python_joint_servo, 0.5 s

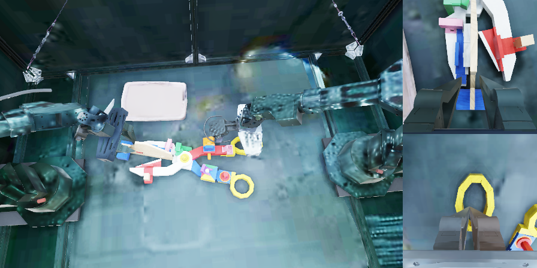R joints -18 10 26 0 52 -17, 102 -132 39, 0 1 -100, -100 0 0, 0. L joints 35 -14 53 -24 39 -115, 104 215 71, -8 -34 -94, -97 25 -1, 27. Camera -168 27 795, 37 -3 -93, -9 -100 -1
right.servo_j([-0.306, 0.178, 0.458, 0.001, 0.911, -0.293])
right.gripper.move(0.000)
left.servo_j([0.612, -0.247, 0.931, -0.412, 0.677, -2.001])
left.gripper.move(0.027)

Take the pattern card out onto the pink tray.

left.servo_j([0.605, -0.237, 0.937, -0.410, 0.674, -2.008])
left.gripper.move(0.028)
